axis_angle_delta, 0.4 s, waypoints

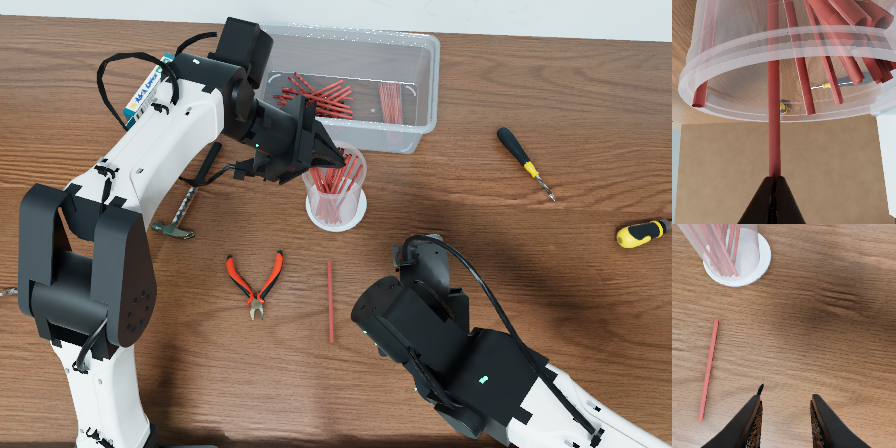R 219 -86 161, 66 8 -75, 14 -99 2, 25. L 396 10 171, -3 -78 -62, 100 -5 2, 2. Camera 1 -2 858, 40 1 -91, 4 -100 0

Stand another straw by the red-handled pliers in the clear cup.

right position: -0.7 9.0 -6.2; rotation: 0.19 0.88 -0.43 10.3; gripper: 2.6
left position: -0.6 0.3 -2.5; rotation: 0.22 0.94 -0.28 2.5; gripper: 0.0
